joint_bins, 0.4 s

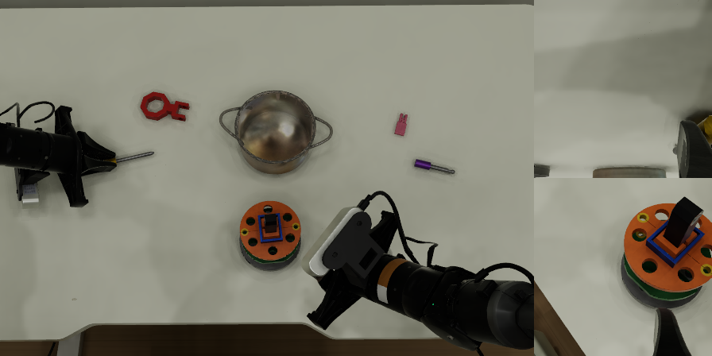R joints 47 92 -17 -11 -26 4, 195 -69 140, 41 58 -71, 81 -58 -1, 42. L joints 17 133 -62 -69 45 -31, 370 266 17, 20 -64 -74, 96 29 0, 11. Camera 6 -3 885, 37 1 -93, 3 -100 0

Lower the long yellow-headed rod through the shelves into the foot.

128 128 128 128 128 128 104 128 112 131 139 133 112 13
